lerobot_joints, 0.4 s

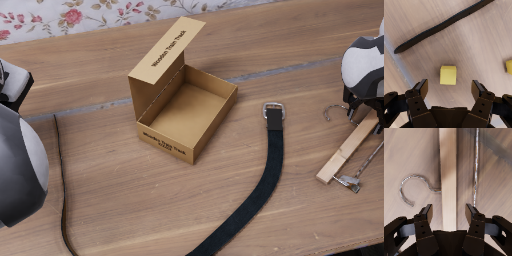R joints -22 24 7 -124 -5 147 -1, 543 -399 59, -1 0 -100, -83 -56 1, 51. L joints 10 40 -2 -93 1 132 79, 683 345 69, -1 -1 -100, -89 45 0, 66. Camera 20 115 871, 58 -14 -80, -24 -97 0
{"right_j1.pos": -22.3, "right_j2.pos": 23.6, "right_j3.pos": 6.8, "right_j4.pos": -124.0, "right_j5.pos": -5.1, "right_j6.pos": 147.0, "right_j7.pos": -0.8, "right_grip.pos": 60, "left_j1.pos": 9.8, "left_j2.pos": 39.8, "left_j3.pos": -2.1, "left_j4.pos": -92.9, "left_j5.pos": 1.5, "left_j6.pos": 132.4, "left_j7.pos": 79.0, "left_grip.pos": 78}

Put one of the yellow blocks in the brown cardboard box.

{"right_j1.pos": -22.4, "right_j2.pos": 23.4, "right_j3.pos": 6.8, "right_j4.pos": -124.1, "right_j5.pos": -5.0, "right_j6.pos": 146.9, "right_j7.pos": -1.0, "right_grip.pos": 60, "left_j1.pos": 9.8, "left_j2.pos": 43.0, "left_j3.pos": -2.2, "left_j4.pos": -91.7, "left_j5.pos": 1.7, "left_j6.pos": 134.4, "left_j7.pos": 79.9, "left_grip.pos": 78}
